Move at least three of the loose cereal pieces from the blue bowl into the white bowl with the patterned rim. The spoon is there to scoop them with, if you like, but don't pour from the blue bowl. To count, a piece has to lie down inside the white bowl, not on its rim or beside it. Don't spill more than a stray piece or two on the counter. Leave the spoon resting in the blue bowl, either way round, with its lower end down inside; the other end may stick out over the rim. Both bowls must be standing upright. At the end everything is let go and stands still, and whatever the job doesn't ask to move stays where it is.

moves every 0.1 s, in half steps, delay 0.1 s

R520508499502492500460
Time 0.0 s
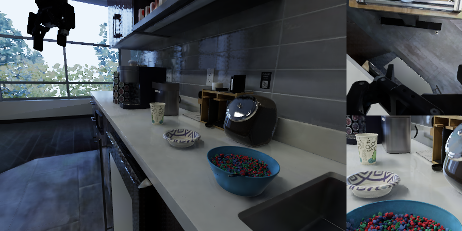C513 R416493377501597475407511536088e388432280

R538516498502484500460
R566526497504472500460
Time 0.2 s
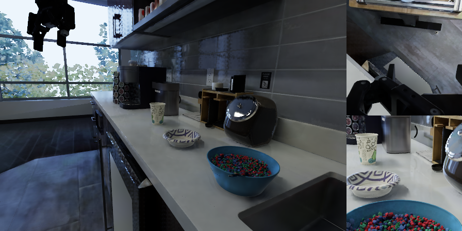C513 R417493377502597475406510534075e388432280

R588534494506466500460
R590534494506464502468
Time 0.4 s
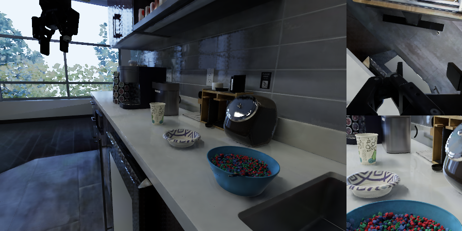C513 R423495377504597476404510527054e389432279

R592536492508462502478
R592536494508460502488
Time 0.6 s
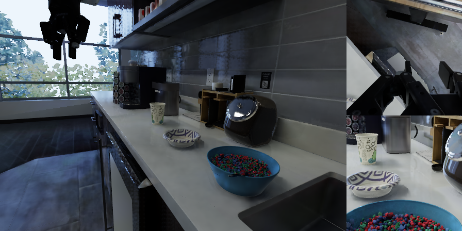C513 R428497377504597477403509520039e389432279

R586534494508462500500
R586534494508462500500
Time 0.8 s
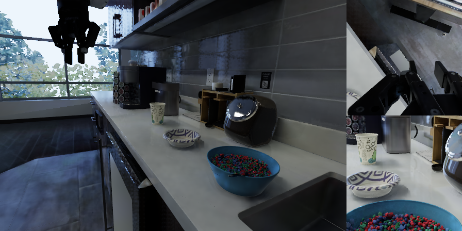C513 R437500376506598480401508510032e391432279

R586534494508460500500
R582532496508460502500
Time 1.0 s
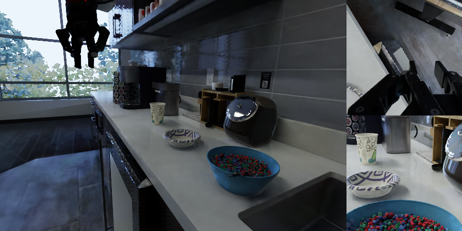C513 R443503376507598482400507501032e392432278

R584534496506460502500
R588536496506458502500
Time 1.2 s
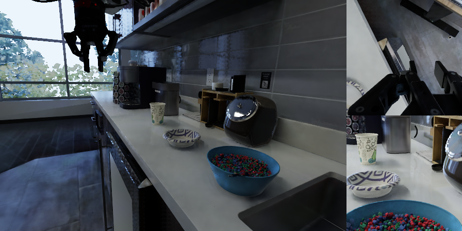C513 R449505375508598484401507492032e393432278

R584534498506460502500
R586536498506460502500
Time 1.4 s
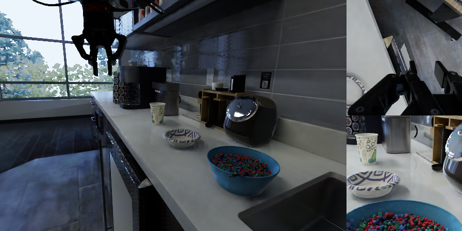C513 R455508374509599486402506482032e394432278

R588536500506460502500
R584534500506462502500
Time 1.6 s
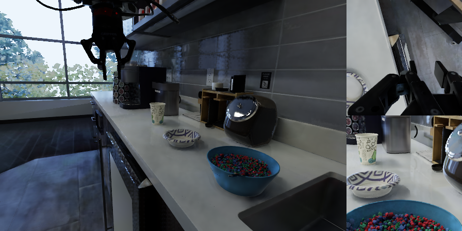C513 R462510374509599488404505473032e396431279

R586534500504460502500
R590534500504460504500
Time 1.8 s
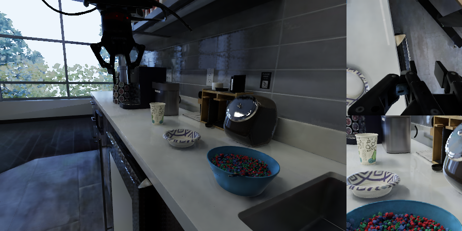C513 R468513373509599490406505465032e398431280

R586532500504462502500
R590532502504460504500
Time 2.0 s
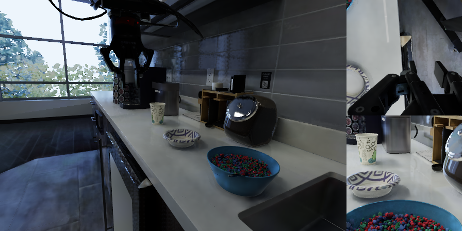C513 R474516373508599492410504456032e400430281

R594530504504460502500
R592526504504462502500
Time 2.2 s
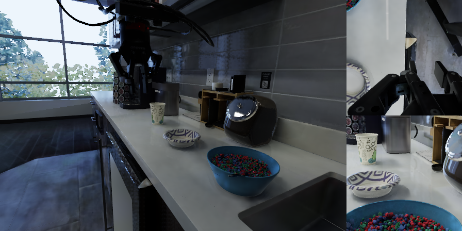C513 R478518372508600494413503450032e402430283

R596526503502460502500
R600526505502460502500
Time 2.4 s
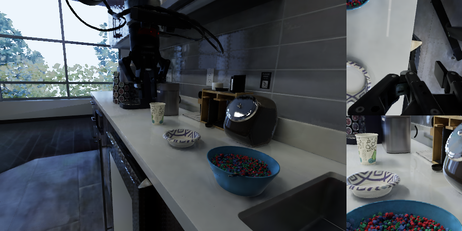C513 R484520372507600495418503442032e404430285

R596524505502462502500
R600526507502462504500
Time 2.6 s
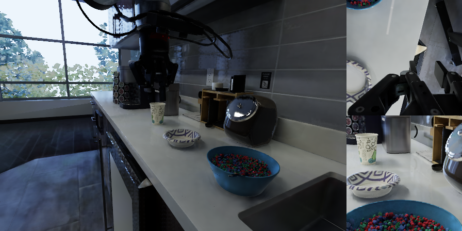C513 R490523371506600497424503435032e407429288

R600526507502460504500
R595526512502462506500
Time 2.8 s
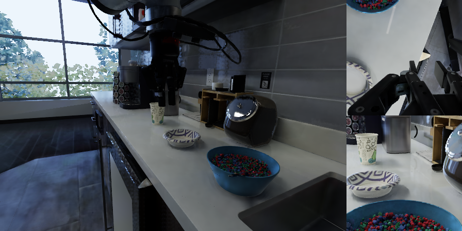C513 R498526370506600497433502426032e411428292

R597526511502462506500
R601528511502462506500
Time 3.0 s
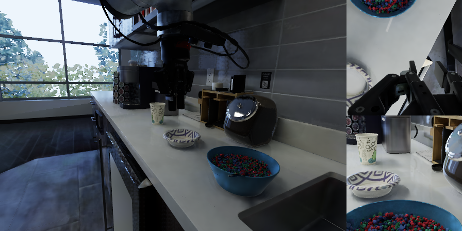C513 R503528370504600498438501421032e413428296

R599526511502464504500
R603528511502464504500
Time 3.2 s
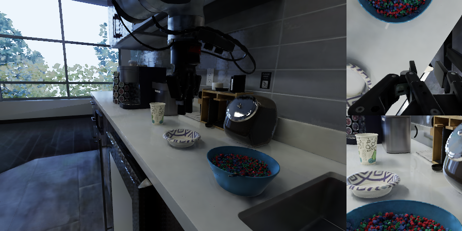C513 R508530369503600499446501416032e416428301

R605528511500462504500
R601526511500464504500
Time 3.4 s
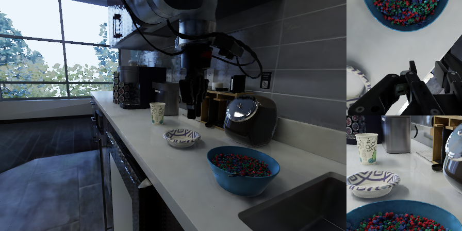C513 R516533369500600500456500410032e419429309

R607528509500476500500
R606528507498486498500
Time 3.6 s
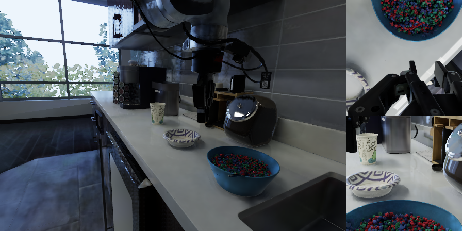C513 R522535369499600500463500407032e422430316

R602528503498492498500
R582520502
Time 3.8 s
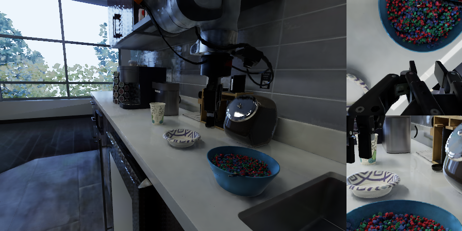C513 R526537369499600500464500407032e424432322

R572516503
R562512505
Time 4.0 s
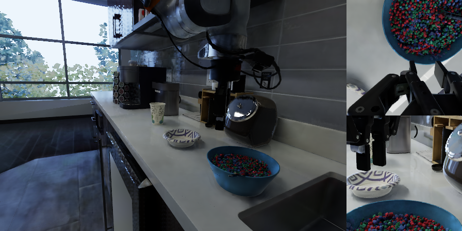C513 R532539369500600499465499406032e427434327

R554508505
R548506506
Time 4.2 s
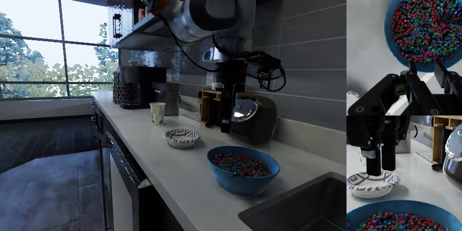C513 R535541369500600498465499406032e429436331

R540504506
R534502508
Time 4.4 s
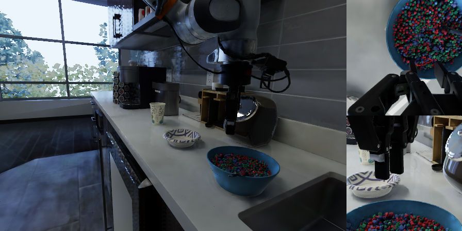C513 R538541368501600498465499406032e430437333

R530502509
R526500509
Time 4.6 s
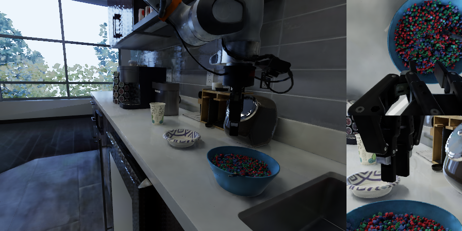C513 R541542368501600498465499406032e432439335

R524500507
R522500507
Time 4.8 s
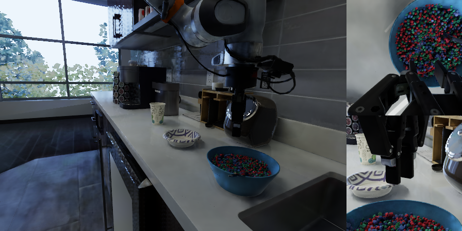C513 R542543368501600498465499406032e433439336

R516498507
R510496510
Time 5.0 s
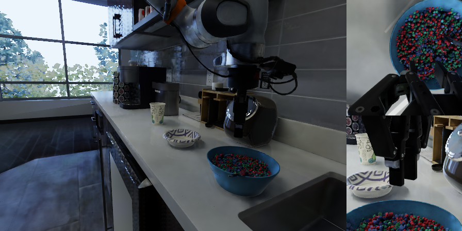C513 R544543368501600498465498406032e433440336

R506494510
R504492510504500504500
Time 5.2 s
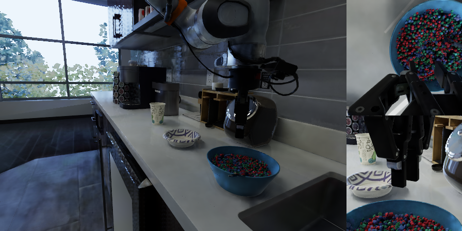C513 R544544368501600497465498406032e434440337

R504492510504500504500
R504492510504500504500
R504494508504500504500
R504494508504500504500
R504494508506500504500
R504494508506500504500
R504492510504500504500
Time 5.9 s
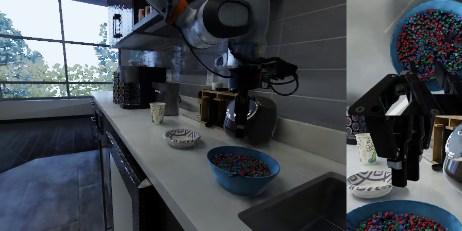C513 R544543368501600498465498406032e434440337

R504492510
R504492510
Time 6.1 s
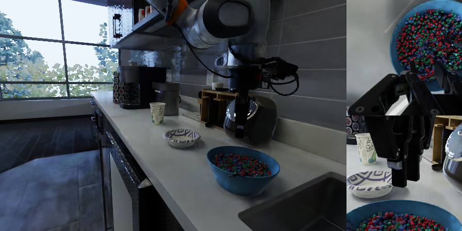C513 R544543368501600498465498406032e434441337

R504494508
R504494508
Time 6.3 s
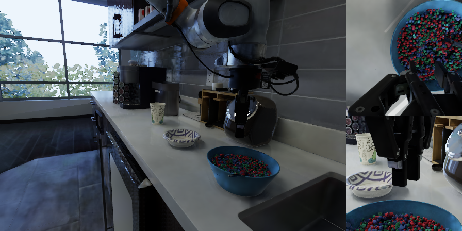C513 R544543368501600498465498406032e434441337

R504494506
R502496506
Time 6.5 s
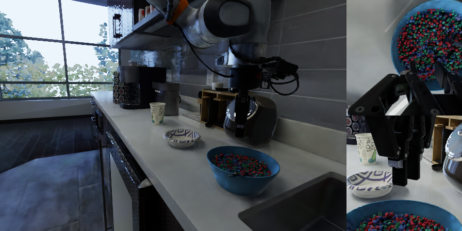C513 R544543368501600498465498406032e434441337

R502496506
R502496506
R502496506
R502496506
R502496506
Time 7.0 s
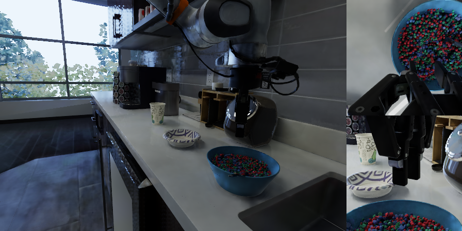C513 R544543369501600498465498406032e434441337

R502496504
hold
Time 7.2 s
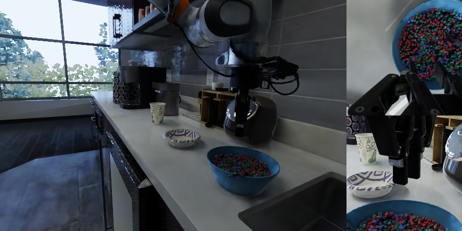C513 R544543369500600499465499406032e435441337

hold
hold
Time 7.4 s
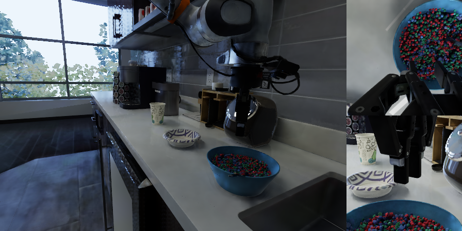C513 R544542369500600499465499406032e435441337

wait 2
R502522504502498500500
R502542506
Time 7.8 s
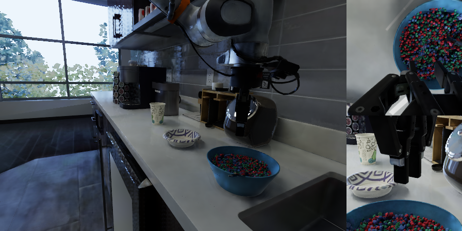C513 R544543369499600499465499406032e435441337

R504558506500496498500
R508562506
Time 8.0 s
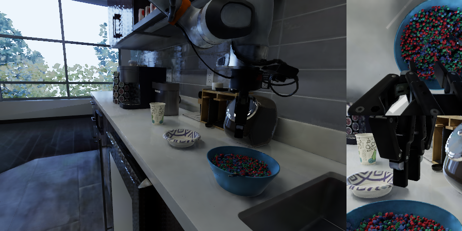C513 R544546370498600500466499406032e436442338

R508558504
R506550504
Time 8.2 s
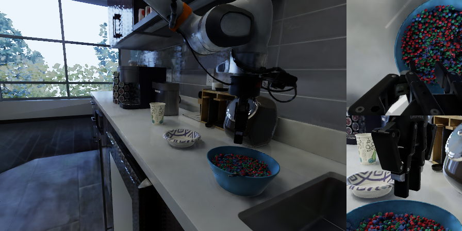C513 R544550371498600499467498406032e437444340

R504536500
R504526500
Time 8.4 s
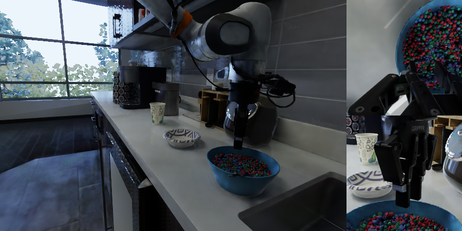C513 R545554371498600498467498406032e438445341

R502522498e505496488
R502520498e507494484
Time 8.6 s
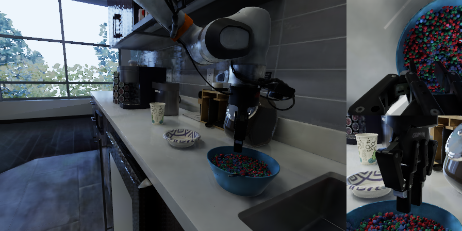C513 R545555371498600498467498406032e439446342

R500522496
R500520492
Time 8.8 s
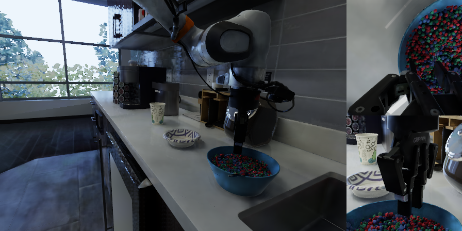C513 R545557372498600500467499406032e440446341

R500516492
R498512494
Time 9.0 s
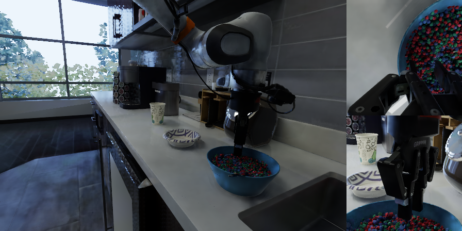C513 R545558371497600500467499406032e440446341

R498508494
R498504494
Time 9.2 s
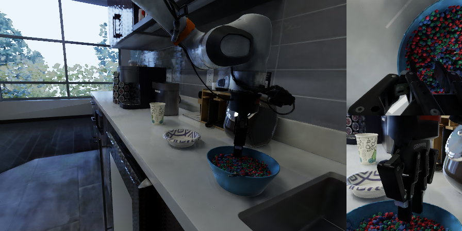C513 R545559371498600500467499406032e441446341

R500502494
R500502492
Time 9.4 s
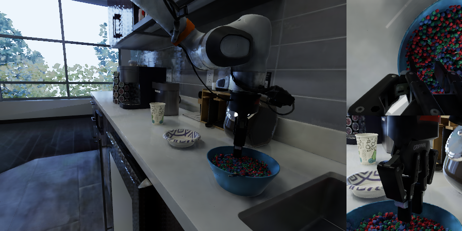C513 R545559371498600500467499406032e441446341

R498502492
R496500494
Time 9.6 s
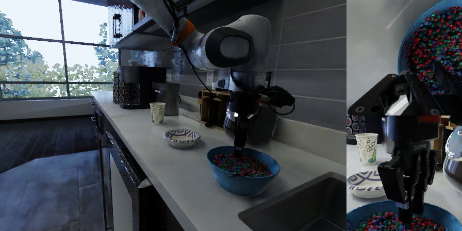C513 R545559371498600500467500406032e441446341

R496500494
R496498494
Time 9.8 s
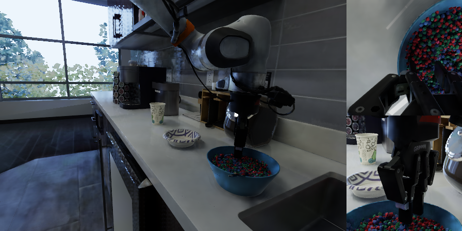C513 R545559371498600500467500406032e441446341

R496498494
R496498494
R496498494
R496498494
R494498494
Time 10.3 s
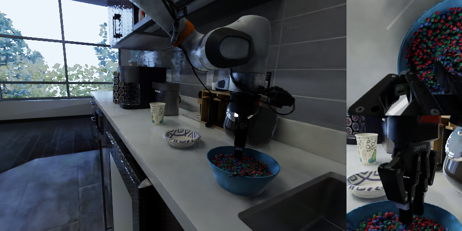C513 R546559371499600500467500406032e441446341

R492496496
R492494498
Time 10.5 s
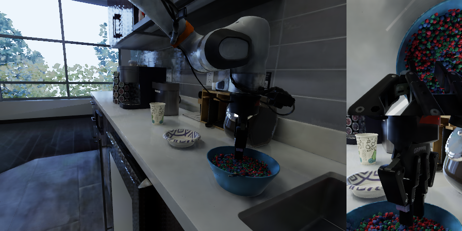C513 R546560371500600499468499405032e441446341

R494494500
R494494500
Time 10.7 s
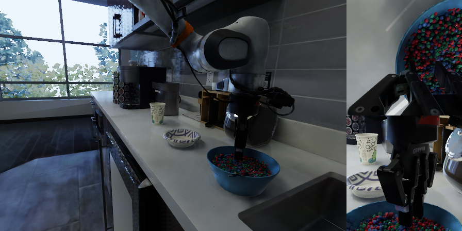C513 R546560370500600499468499405032e440446341

R494494500
R496496500
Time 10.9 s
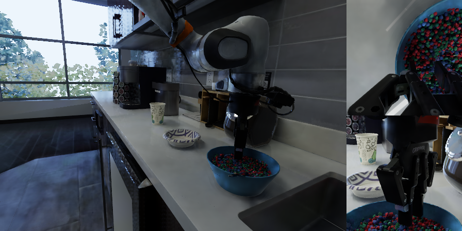C513 R545559370500600500468500405032e440446340

R496500502
R496504502
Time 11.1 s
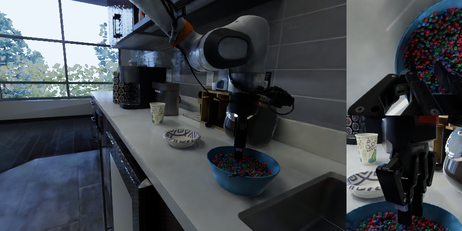C513 R545559370500600500468500405032e440446340

R496508502
R498510502
R498510502
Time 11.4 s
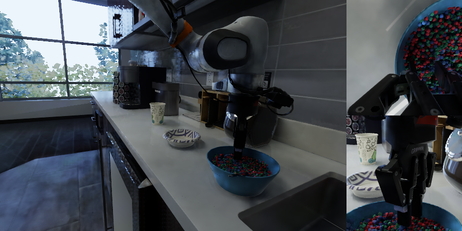C513 R545560371500600500468500405032e440446340

R500508502
R502506500
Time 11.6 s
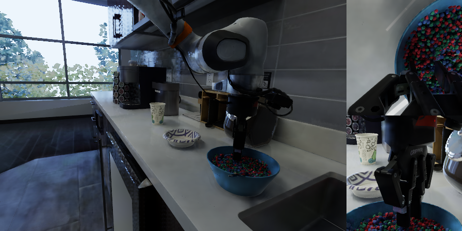C513 R545561371500600500468500405032e440446341

R502504500e508502494
R502504500e508502494
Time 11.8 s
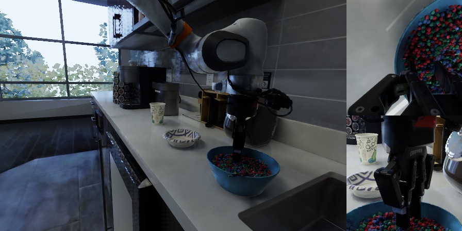C513 R545561371500600500468500405032e440446340

R502502500
hold
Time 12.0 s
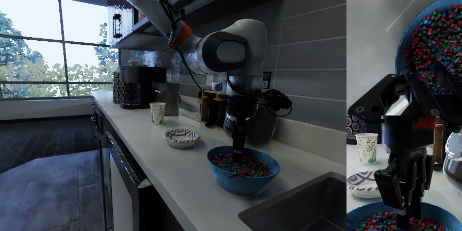C513 R545561371500600499468500405032e440446340

R502502498
hold
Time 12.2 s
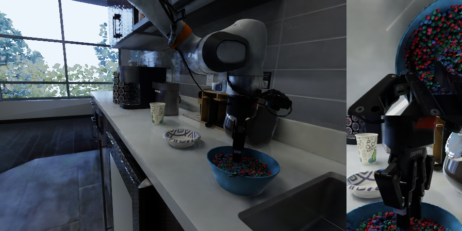C513 R545561371500600500468500405032e441446340

hold
hold
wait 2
